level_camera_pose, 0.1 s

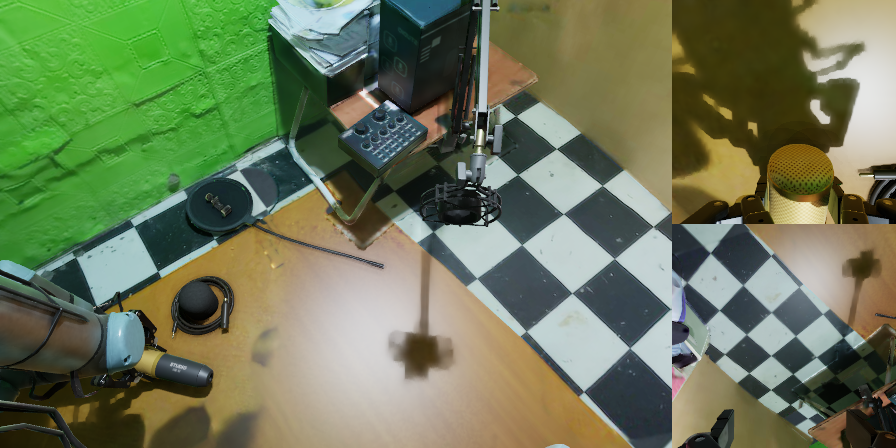R 421 279 180, 7 89 46, -99 0 16, 88. L -370 808 154, 38 91 -17, 22 9 97, 50. Camera 842, -2 87 49, 100 3 0
R605570295507589546401500516088 L407702288538591483522509597050

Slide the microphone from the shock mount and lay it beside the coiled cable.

L407704289538591483522509597015
